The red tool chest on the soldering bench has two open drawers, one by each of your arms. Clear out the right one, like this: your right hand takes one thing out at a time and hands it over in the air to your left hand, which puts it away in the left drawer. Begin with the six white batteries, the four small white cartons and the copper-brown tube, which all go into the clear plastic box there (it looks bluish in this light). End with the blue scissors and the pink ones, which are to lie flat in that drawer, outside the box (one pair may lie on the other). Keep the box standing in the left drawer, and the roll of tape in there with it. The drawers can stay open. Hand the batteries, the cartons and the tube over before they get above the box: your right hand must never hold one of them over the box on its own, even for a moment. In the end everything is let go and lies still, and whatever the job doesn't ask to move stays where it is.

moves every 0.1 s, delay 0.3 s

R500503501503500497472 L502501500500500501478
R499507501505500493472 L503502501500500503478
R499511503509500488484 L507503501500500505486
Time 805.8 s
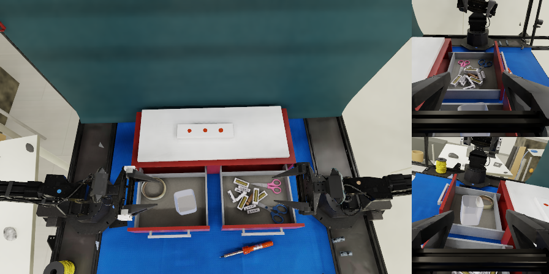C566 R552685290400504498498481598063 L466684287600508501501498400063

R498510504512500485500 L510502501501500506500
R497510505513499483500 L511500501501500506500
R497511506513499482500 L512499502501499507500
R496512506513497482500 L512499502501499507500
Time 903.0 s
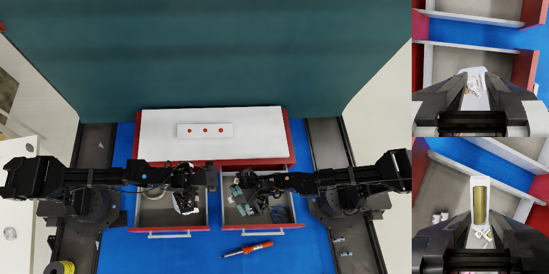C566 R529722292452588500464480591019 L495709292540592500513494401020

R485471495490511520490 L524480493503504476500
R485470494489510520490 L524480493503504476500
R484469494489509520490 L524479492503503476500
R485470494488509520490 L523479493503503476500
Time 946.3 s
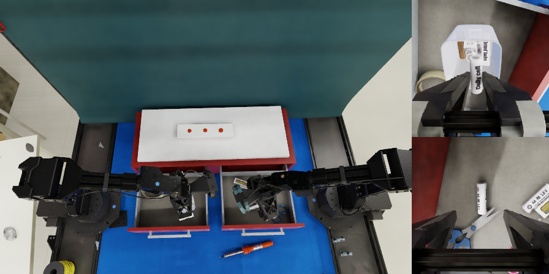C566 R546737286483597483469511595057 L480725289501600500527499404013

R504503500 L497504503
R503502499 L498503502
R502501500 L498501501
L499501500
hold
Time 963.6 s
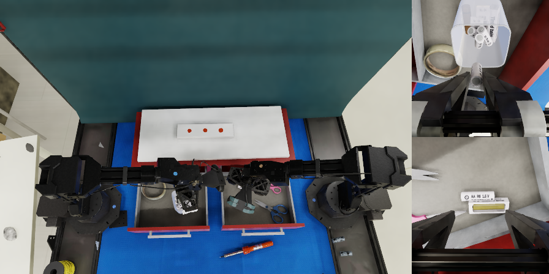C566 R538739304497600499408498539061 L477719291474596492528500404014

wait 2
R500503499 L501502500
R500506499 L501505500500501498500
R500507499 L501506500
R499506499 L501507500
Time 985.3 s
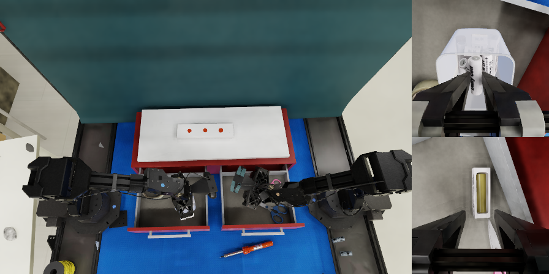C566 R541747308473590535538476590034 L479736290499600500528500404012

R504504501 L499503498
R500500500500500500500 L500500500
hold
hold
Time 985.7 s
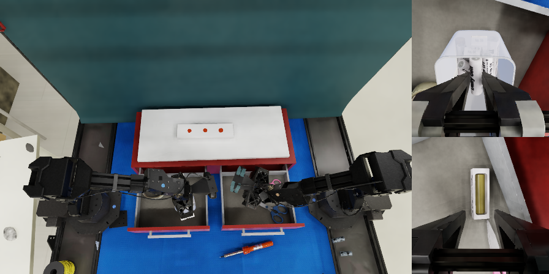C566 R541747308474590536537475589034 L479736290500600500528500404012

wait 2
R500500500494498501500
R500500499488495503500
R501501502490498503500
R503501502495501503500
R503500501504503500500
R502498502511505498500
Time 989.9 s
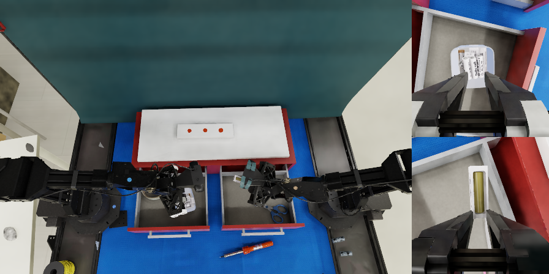C566 R539726306455584530535486593014 L483710290536593501524492403019

R484466486499489516490 L521478497503505478500
R480468484499488516490 L525479497504505479500
R476467482499488516490 L527479497505506479500
R474468483499489515490 L528481496505506480500
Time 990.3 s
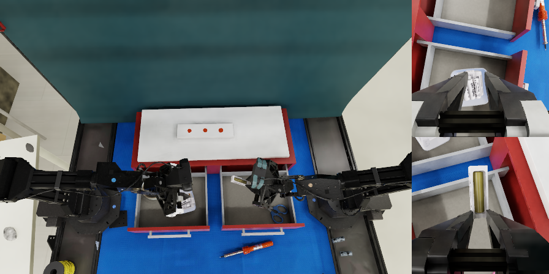C566 R535714302437574523527494596014 L488701290559580502517490402019

R475470485499490514490 L525485496505505483500
R477475486499491512490 L522488497504503486500
R485484492500495507490 L515496497503502492500
R488488494500496506490 L513499498503502494500
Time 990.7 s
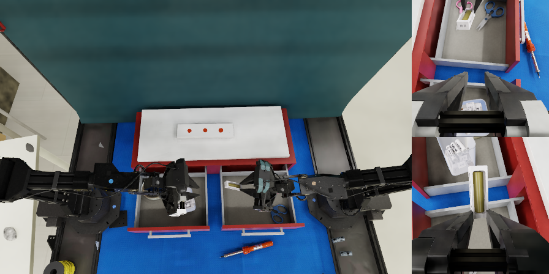C566 R528705296423563512513498599014 L496693290578563503509493401019

R488488494500496505490 L513499498502502495500
R487488493500496506490 L513499498502502495500
R489490494499497505490 L512500498502502496500
R491491495500497504490 L511500498502502496500
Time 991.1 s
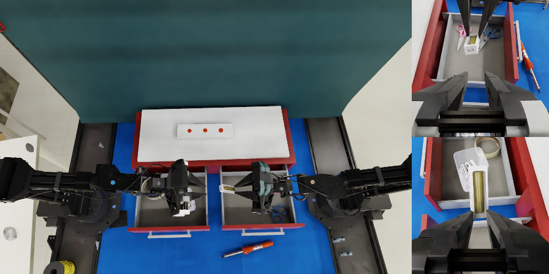C566 R524700293418557506506499600014 L501690290585553503506497400019

R491491495500497504490 L510500499502501496500
R491490495499497504490 L510499498501501496500
R491490495499497505490 L509500498501501496500
R492491497499499504490 L508501498
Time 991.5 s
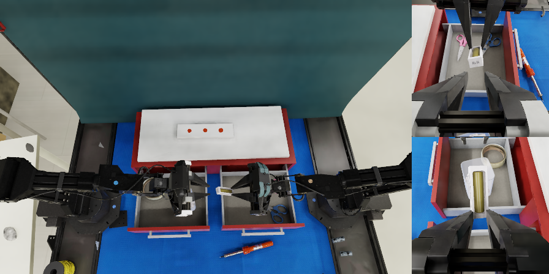C566 R521698291415553503502499600014 L504688290588548503504499400019

R494493499499500503490 L506502498
R496495500 L504504499
R497496500 L504504498
R498495500 L504504498
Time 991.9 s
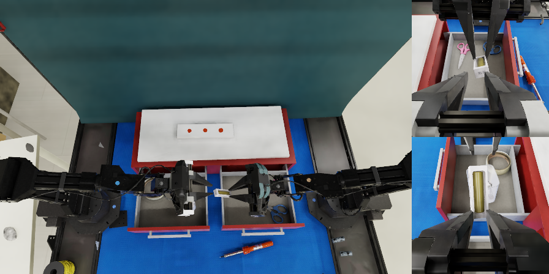C566 R519696289414551500499500600014 L506687290590544503504500400019

R498496500 L504504498
R498496500 L503502499
R498497500 L502500499
hold
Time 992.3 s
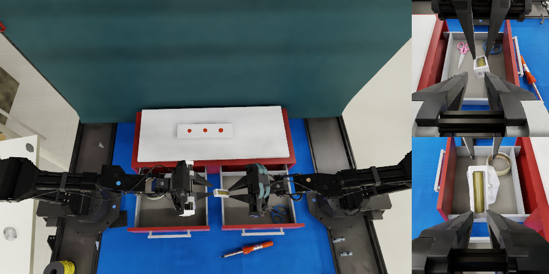C566 R519696289414550499499500600014 L506688290590544503504500400019

hold
hold
hold
hold
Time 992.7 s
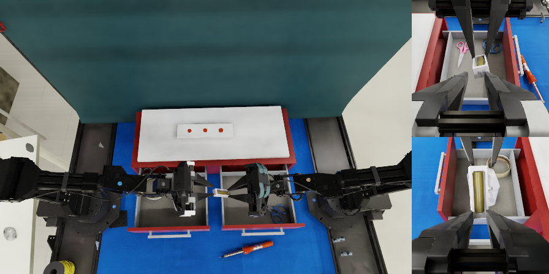C566 R518695289413550499499500600014 L506688290589545503503500400019

hold
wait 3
L501501498500501500513
L502504496500501500513
L502504496500501500507
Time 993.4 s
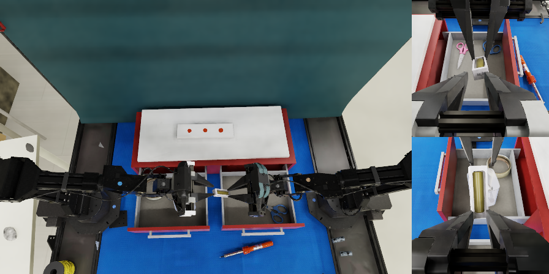C566 R518695289413550499499500600014 L507688290589545503503500400019

L504505495
L505505497
L504503499
L505502500
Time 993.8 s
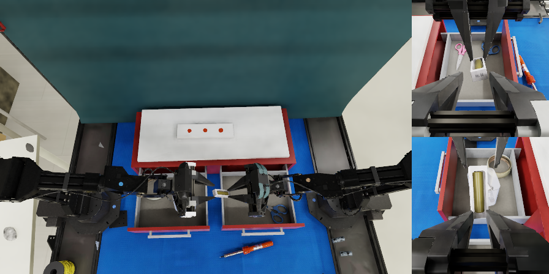C566 R518695289413550499499500600014 L507689289590544502502501400031

L507503500
L506502500
L503501500
hold
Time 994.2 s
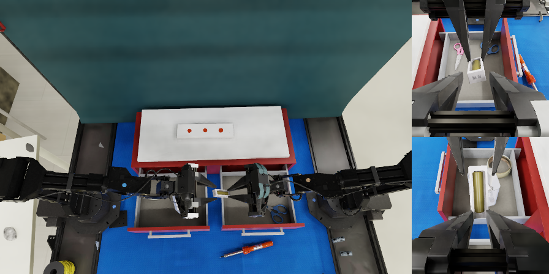C566 R518695289413550499499500600014 L509690288589545502501501400031

hold
hold
L500500500500500500477
L500500500499500500477
L500500500500500500487
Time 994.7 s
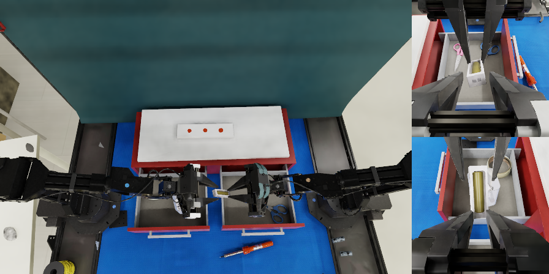C566 R518695289413550499499500600014 L510691288589545502501501400031

L500500501500499500490
L500499501500499500490
L500500501500500500490
hold
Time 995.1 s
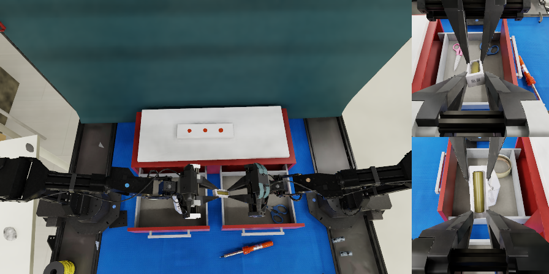C566 R518695289413550499499500600014 L510691288589545502501501400019

hold
hold
hold
hold
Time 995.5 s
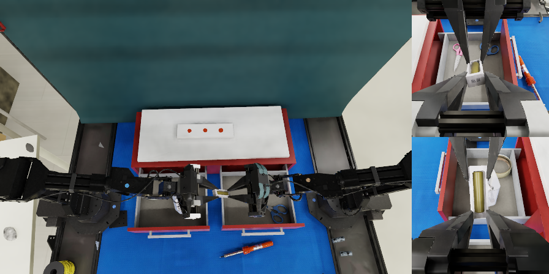C566 R518695289413550499499500600014 L510691288589545502501501400019

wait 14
R501499500500500500514
R500500500500500500514
R500500500500500500511
hold
hold
hold
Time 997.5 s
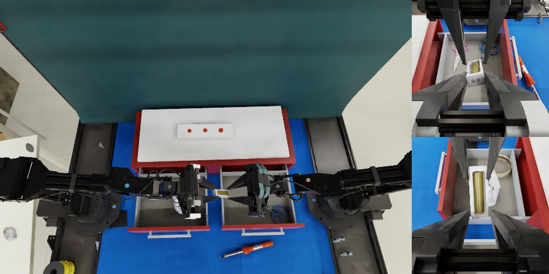C566 R518695289413550499499500600026 L510691288589545501502500400019

hold
R505503500500500499500 L494498500500500501490
R511506500499501498500 L489497501500500503490
R519515500496502491500 L483500502499499510490
R524525500493503484500 L479504503498499517490
R526530500492504480500 L480506504498498521490
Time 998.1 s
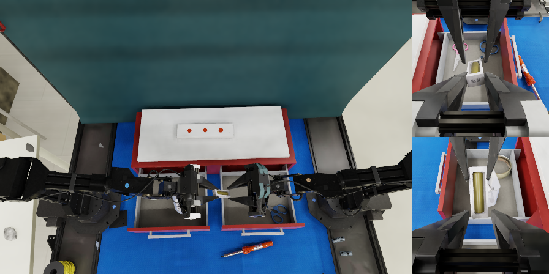C566 R518694289413549499499500600027 L510691288589546501502500400019

R525530501491506479500 L481505505497497522490
R525528500492506479500 L482505506497497522490
R523525501492507479500 L483508507497497522490
R522524501492508479500 L483511506497496523490
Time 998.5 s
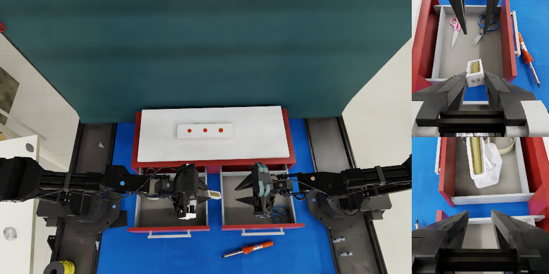C566 R526701289423563498503506600027 L503693288578563501503498400019

R521525502492508479500 L483510506497496523490
R521527501493508478500 L483510506497496523490
R521526502494508478500 L482510507498495523490
R521526501494508478500 L483510506498495523490
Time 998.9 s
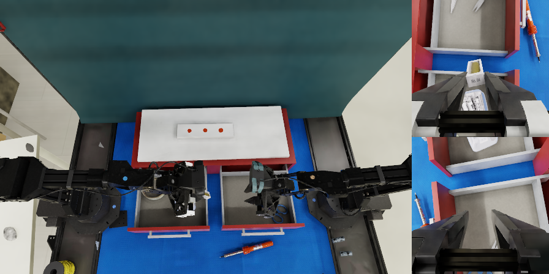C566 R534708289440580498513513598027 L497696289558581500507495400019

R522526501495509478500 L482510506498495523490
R522526501495510478500 L482508506498495523490
R522526501496509478500 L482508506498495523490
R522526501496509479500 L482509506498495523490
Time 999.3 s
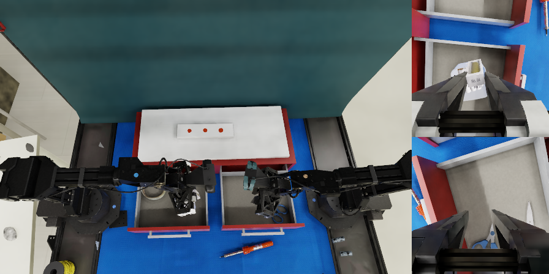C566 R541715289461592497526514596027 L491700289534594498513493401019

R523527501497510478500 L482509506498495522490
R523528501497510478500 L482510506499494522490
R522528501498509480500 L482510505499495521490
R516521501499507485500 L486506504499496515490
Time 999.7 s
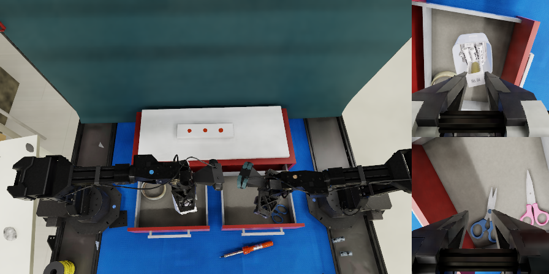C566 R548723289484599496539510591027 L486704291507600496520495402019

R511520500499504490500 L491507503500497510490
R508519501500503493500 L494509503500498506490
R507519501500502495500 L495510502500498505490
R507518501500502495500 L495508502500498504490
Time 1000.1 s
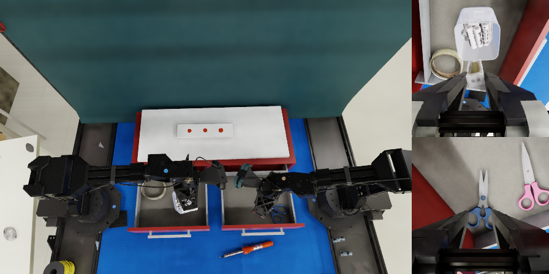C566 R553730289502600496549503587027 L481708291486599494525498403019

R509518501499502495500 L493508503500498505490
R510517500499501495500 L493508503500499504490
R510516501500501495500 L492508503500498504490
R510516501500501495500 L492508502500498504490
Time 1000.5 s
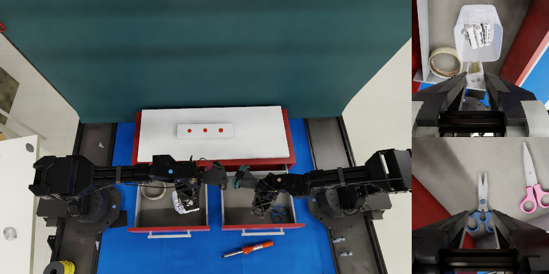C566 R553734289505600496550501587027 L481710291482598494526499403019

R510515500500501495500 L492508502500498504490
R510512500500502496500 L493505503500499503490
R509509500500501496500 L494503502
R509508500500501496500 L494502503
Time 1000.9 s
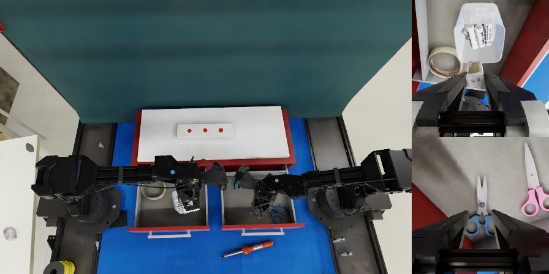C566 R553737290506600496551501586027 L480713292479598494526499404019

R509507500500501496500 L495501502
R509506500500500496500 L495501502
R508506500500500497500 L495500502
R508505500500500497500 L496500501
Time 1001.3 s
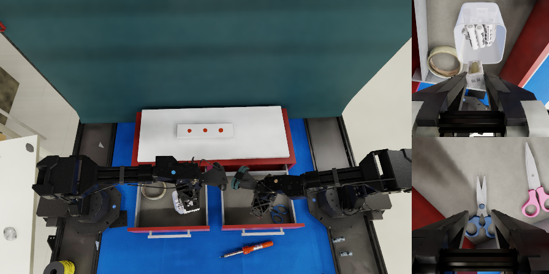C566 R554738290507600496551500586027 L480714292479597493527499404019

R505503500 L498499500
R502502500
hold
hold
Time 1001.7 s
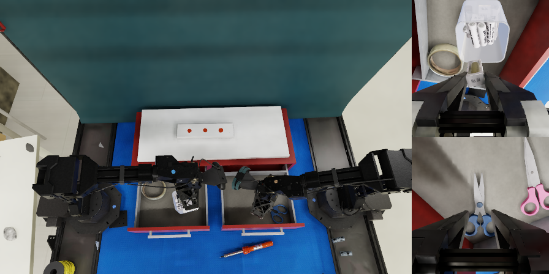C566 R555739290509599496551499586027 L479714292477597493527500404019

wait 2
R500503499 L500502500
R499506500 L500504499
R499506499 L501505500
R498506499 L501507500
R499508499 L501508500500500499490
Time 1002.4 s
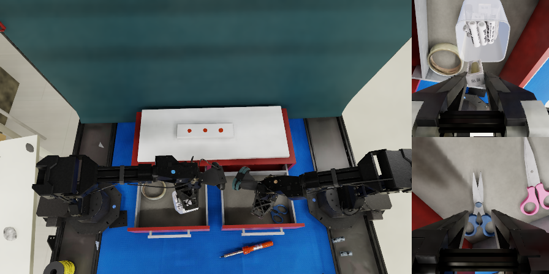C566 R556740290510599496551499586027 L478715292477597493527500404019

R499507499 L501508500
R498507499 L501509500
R499508499 L501509499
R499507499 L500509500
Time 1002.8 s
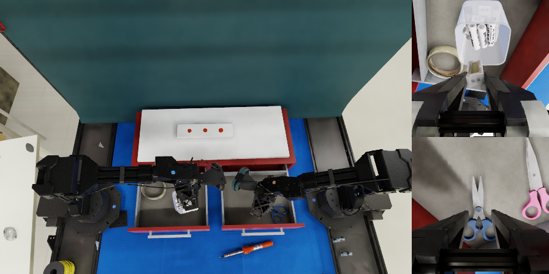C566 R556743290510599496552498586027 L478716292477597493527500404019

R499507499 L500510499
R499508499 L501511500
R499507499 L500511500
R500507498 L501511500
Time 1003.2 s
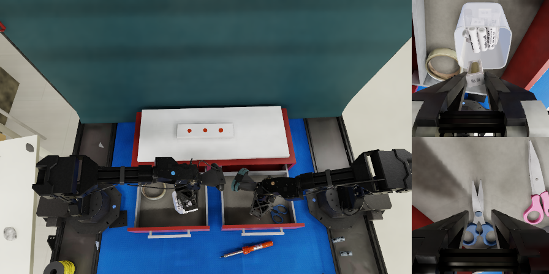C566 R555745290510599496552498586027 L478718292478597493528500404019

R500507498 L500513500
R500507499 L500512500
R500507498 L500512500
R500508498 L500513500
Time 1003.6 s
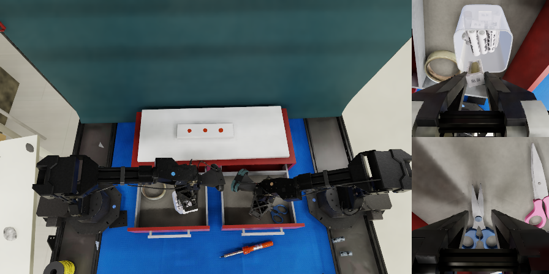C566 R556748290510599496552498585027 L478720292479598493528499404019

R500507498 L500513500
R500504498 L500513499
R500501498 L500513499
R499501498 L500512500
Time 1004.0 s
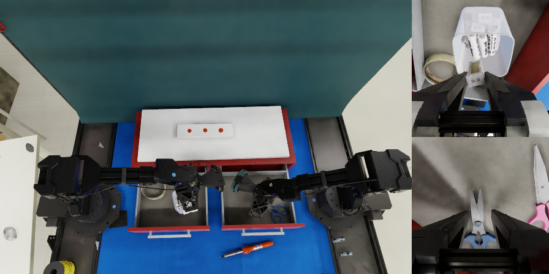C566 R556750290510599496552498585027 L478723292479598493528500404019

R499501498 L501512499
R500501498 L500513500
R500501498 L500512500
R499501498 L500510499
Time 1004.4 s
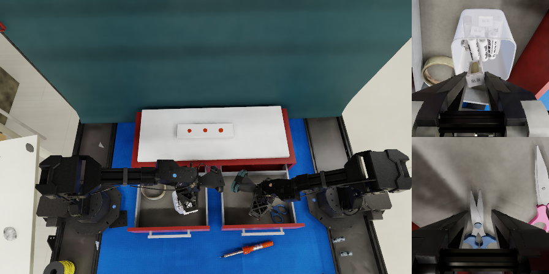C566 R556751290510599496552498585027 L478725292479598493528500404019

R499501498 L500508500
R500501498 L500506500
R500501498 L500506500
R499501498 L500506499
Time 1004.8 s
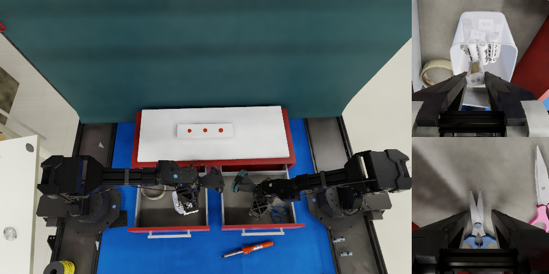C566 R556751290510599496552498585027 L478727292479598493528500404019

R499501498 L500505499
R499501498 L500504500
R499501498 L500503500
R500501498 L500503500
R499501498 L500502500
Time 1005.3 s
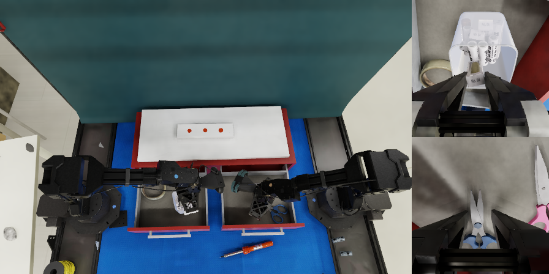C566 R556751290510599496552498585027 L478728292478597493528499404019

R500501498 L500502500
R499501498 L500502500
R499501498
R499501498 L500502500
R499501498
R499501498
R499501498
R499501498 L500502500
R499501498
R499501498500499501479 L500502500500500500514
R499501498500499501479 L500502500500500500507
R500501499500499501489
R501501499500499500492
R500501499500499500492
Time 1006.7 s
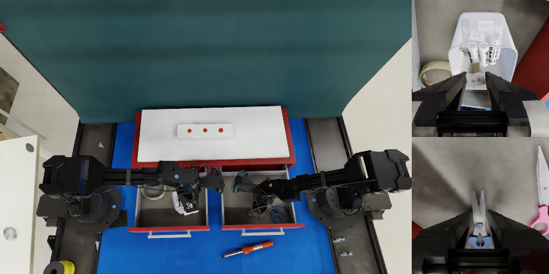C566 R556751289510599496552499585015 L478729292478597493528499404024

R500501499500499500492
hold
hold
hold
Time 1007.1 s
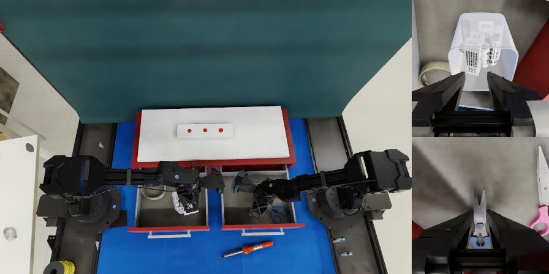C566 R556751289509599496552499585014 L478729292478597493528499404026

L500489500
L500480500
R501491499 L507467500501501492500
R501482499 L514457499501502484500
R495463499500498506490 L518455498501503478500
R485447500500496514490 L520457497501504476500
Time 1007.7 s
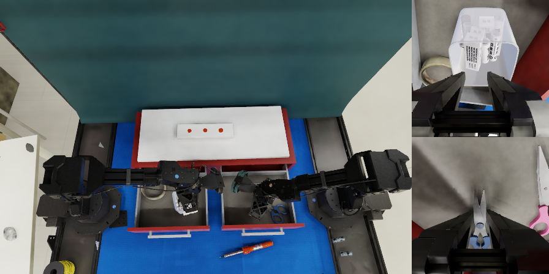C566 R556751289510599496552499585014 L478727292477597493527500404026

R478439500501494520490 L521459497501504476500
R476439500501492523490 L519461496501504477500
R475440500502492524490 L519462495502504477500
R475441500503492524490 L518463494502504477500
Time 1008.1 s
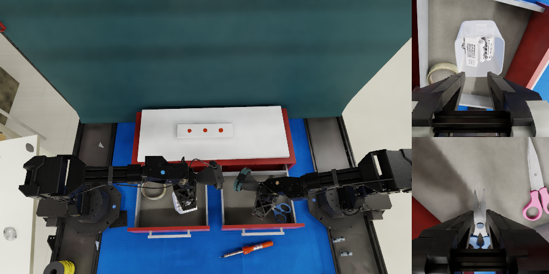C566 R555740289504600496550502587014 L483714293498600495525496403026

R474441500503492525490 L518465494502504477500
R474442499503492525490 L518465495502504477500
R474441500504492525490 L518465495502504477500
R475441500504493525490 L517465494502504478500
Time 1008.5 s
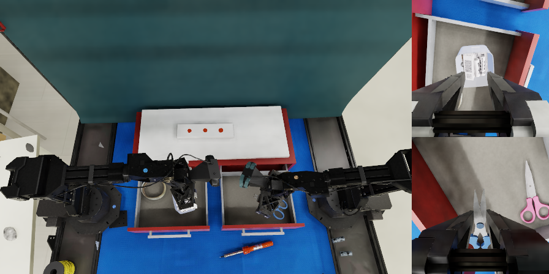C566 R549723289480598496540512591014 L489702292524597498520493402026

R475440500505493525490 L517464494502504478500
R475440499505493526490 L517464494503504478500
R476439499506493526490 L517464494503504477500
R476438499506494526490 L517464494503504477500
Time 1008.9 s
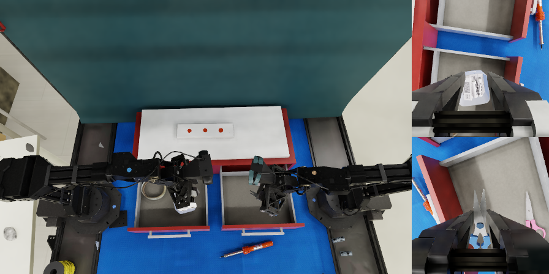C566 R542706290456590497528517594014 L495691292548588500515492401026

R477438499506495525490 L517464494502503477500
R477437499507495525490 L517464494502503477500
R477437500508495525490 L517464494503503478500
R478437499508495526490 L517463494503503478500
